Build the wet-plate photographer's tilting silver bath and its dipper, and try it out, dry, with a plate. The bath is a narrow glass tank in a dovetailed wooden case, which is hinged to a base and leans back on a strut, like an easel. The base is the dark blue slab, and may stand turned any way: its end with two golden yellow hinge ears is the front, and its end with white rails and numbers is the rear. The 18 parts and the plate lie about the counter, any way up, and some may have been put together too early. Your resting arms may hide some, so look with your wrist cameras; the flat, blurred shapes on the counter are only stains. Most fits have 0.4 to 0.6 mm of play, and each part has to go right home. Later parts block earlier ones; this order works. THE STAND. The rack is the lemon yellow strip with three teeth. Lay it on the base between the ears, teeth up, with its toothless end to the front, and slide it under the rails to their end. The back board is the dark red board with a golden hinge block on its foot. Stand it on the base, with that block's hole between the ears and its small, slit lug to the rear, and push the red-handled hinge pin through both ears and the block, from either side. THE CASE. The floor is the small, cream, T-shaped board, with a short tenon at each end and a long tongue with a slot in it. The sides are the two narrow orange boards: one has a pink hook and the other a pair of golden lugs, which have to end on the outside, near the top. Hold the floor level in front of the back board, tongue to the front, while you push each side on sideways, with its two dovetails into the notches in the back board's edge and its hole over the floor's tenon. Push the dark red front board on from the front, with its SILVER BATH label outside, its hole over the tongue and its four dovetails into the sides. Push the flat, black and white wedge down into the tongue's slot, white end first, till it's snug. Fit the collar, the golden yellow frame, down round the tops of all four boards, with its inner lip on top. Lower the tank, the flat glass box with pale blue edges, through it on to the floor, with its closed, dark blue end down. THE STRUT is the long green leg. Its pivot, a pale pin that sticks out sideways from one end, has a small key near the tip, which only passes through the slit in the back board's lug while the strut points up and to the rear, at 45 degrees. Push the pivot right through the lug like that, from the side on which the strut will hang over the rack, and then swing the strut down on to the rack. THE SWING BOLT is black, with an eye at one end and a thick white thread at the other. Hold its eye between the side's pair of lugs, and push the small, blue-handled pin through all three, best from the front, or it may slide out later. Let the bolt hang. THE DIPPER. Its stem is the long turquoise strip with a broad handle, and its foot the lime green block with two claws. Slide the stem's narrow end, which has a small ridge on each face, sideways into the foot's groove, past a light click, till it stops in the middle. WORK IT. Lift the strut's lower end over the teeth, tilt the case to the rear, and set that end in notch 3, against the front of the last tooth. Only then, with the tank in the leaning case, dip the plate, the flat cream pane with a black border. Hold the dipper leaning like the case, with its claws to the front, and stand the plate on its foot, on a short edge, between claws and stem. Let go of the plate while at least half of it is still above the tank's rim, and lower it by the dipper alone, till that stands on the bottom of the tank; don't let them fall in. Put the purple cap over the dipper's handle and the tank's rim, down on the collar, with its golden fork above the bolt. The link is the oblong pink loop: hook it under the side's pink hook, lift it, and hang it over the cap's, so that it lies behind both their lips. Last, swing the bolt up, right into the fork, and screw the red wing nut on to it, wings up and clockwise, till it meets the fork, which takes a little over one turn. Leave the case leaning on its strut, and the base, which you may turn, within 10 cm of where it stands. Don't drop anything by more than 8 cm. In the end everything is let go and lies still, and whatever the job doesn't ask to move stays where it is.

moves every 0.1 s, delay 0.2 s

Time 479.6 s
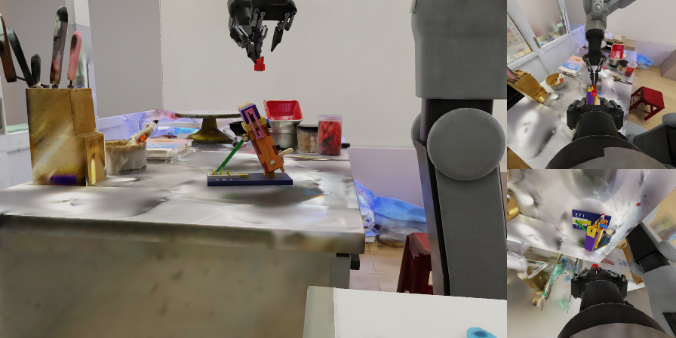C510 R498489535518571432597499525005e559395620 L501483522482571569597500526038e553393396

hold
hold
hold
L499503504501500500500
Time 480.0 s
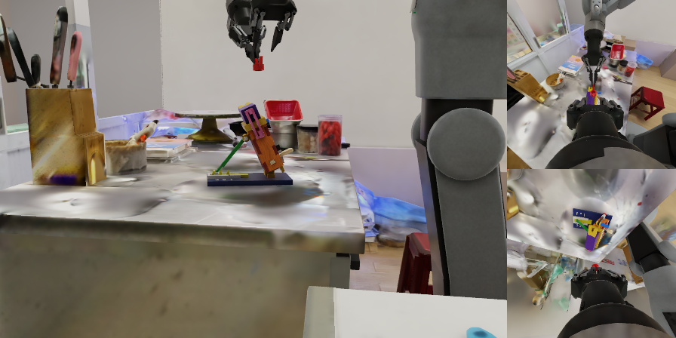C510 R498489535518571432597499525005e558395620 L501483522482571569597500526038e552393397

L498507508502500500500
L497511511
L496512512
L496510511
L497506507
